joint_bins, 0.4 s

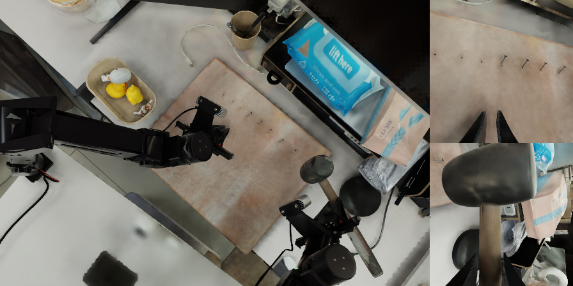R joints -7 65 35 -1 -14 -81, 363 -303 151, 84 15 -52, 54 -21 81, 20. L joints -49 110 57 9 -26 -50, 357 -7 41, 73 -22 -65, 4 -93 36, 12. Camera 180 -122 1022, 14 11 -98, 64 -77 0

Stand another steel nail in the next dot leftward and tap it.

128 128 128 128 128 128 0 119 122 145 68 126 58 37
